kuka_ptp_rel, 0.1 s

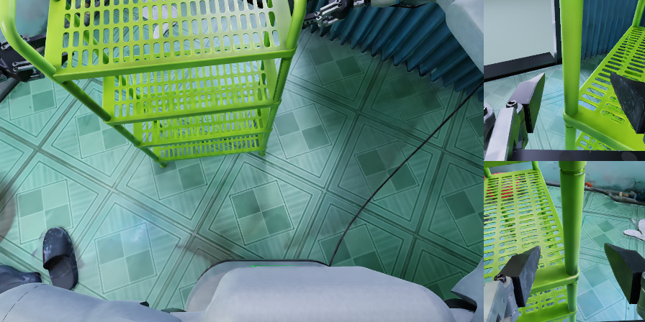R joints 35 54 -67 59 72 -13 -63, 649 -27 615, 13 88 -46, 99 -14 0, 59. L joints -20 -13 56 -46 -77 -2 81, 570 508 606, 61 -75 -26, -78 -63 0, 59. Camera 159 103 1103, 26 0 -97, -1 -100 0

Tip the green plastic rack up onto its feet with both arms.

R: PTP_REL {A1 0.10, A2 -0.17, A3 0.00, A4 -0.04, A5 -0.02, A6 -0.03, A7 -0.20}
R: GRIP(60.5)
L: PTP_REL {A1 -0.07, A2 0.07, A3 -0.02, A4 0.25, A5 0.03, A6 0.00, A7 0.34}
L: GRIP(60.0)
